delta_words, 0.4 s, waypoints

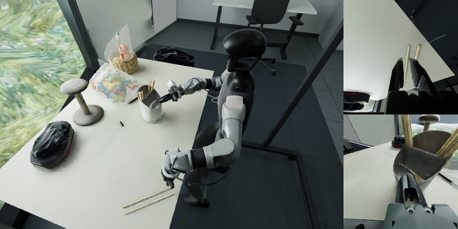R -61 639 705, -91 23 -35, -36 0 93, 0. L -12 713 299, -13 99 -5, 39 0 -92, 14. Camera 757, 0 72 69, 100 0 0

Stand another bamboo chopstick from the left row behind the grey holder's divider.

R right 2 down 8 away 2 tipright 2 L right 4 down 5 near 9 tipnear 2 open 1
